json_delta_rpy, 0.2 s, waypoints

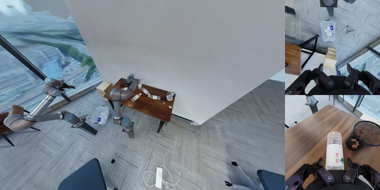R 642 -295 35, -13 37 -92, 94 34 0, 88. L 370 469 261, 48 0 -88, -2 100 -1, 87. Camera -422 -669 1125, 65 5 -76, 7 -100 0

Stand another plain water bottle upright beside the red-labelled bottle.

{"right": {"position": {"x": -0.8, "y": -0.1, "z": -4.9}, "rotation": {"roll": 0.1, "pitch": 0.1, "yaw": 0.0}}}
